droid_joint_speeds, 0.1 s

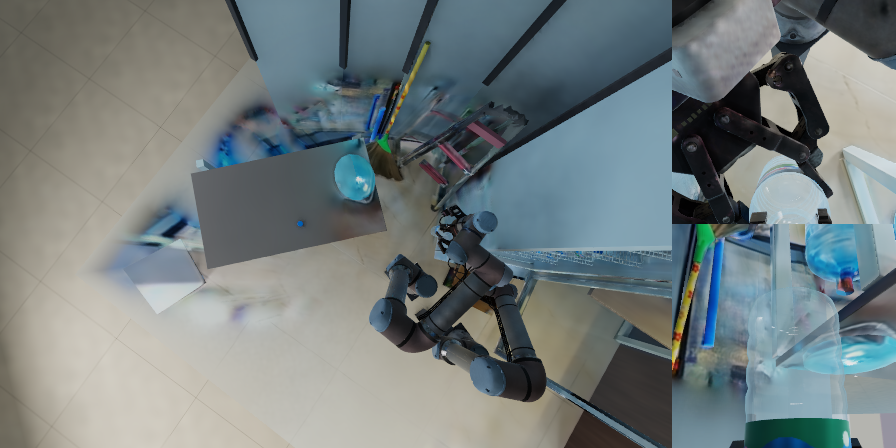R joints 134 -84 124 -191 -49 -19, 197 409 228, 2 93 -36, -100 2 0, 53. L joints 106 -122 102 -70 -90 -32, 195 405 294, 1 0 -100, -75 66 -1, 28. Camera -272 614 1488, 6 9 -99, 82 -58 0

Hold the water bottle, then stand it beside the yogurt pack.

[-0.01, 0.00, 0.00, 0.01, 0.01, 0.00, 0.84, 0.00, 0.07, -0.17, 0.17, 0.00, 0.00, 0.42]
